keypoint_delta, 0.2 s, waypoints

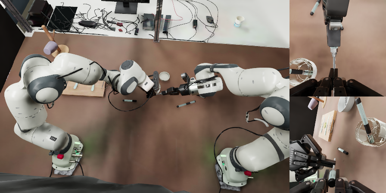R 136 1001 499, -89 45 5, 45 87 20, 14. L 70 1022 502, 45 89 -3, -6 -1 -100, 3. Camera 1168, 1 90 43, 100 -1 0

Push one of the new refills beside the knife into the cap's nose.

R500500500507512503494488498 L507496500502500504501500495
